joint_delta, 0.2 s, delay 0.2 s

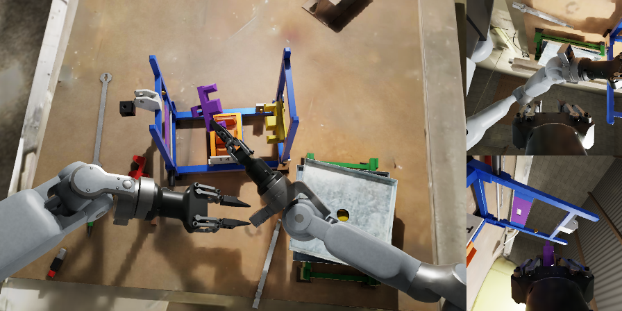R joints -27 61 -51 90 -61 -22 19, 543 132 220, 65 74 16, -36 11 93, 22. L joints -47 -9 106 -121 104 -2 -42, 325 49 305, 2 -93 -36, 98 9 -18, 34. Camera 156 56 1149, 32 3 -95, 8 -100 0

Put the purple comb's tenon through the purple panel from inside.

R430588555461571485445478 L500500500500500500500501
